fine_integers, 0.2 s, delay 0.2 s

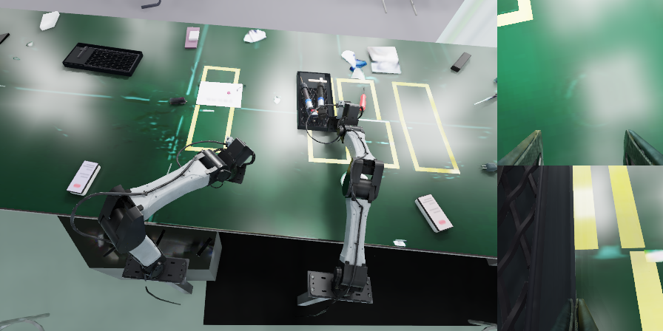R 695 -339 30, 77 1 -63, 1 -100 0, 3. L 317 82 162, 51 -8 -85, -18 -98 -1, 50. Camera -139 7 973, 51 2 -86, 9 -100 3
69515,-33900,2997,-28360,-148,-13406,293,31743,8234,16223,29781,-2686,8357,4964

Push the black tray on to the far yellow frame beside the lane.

67297,-37638,7141,-28123,385,-14748,0,31750,8246,16250,29774,-2679,8380,5036
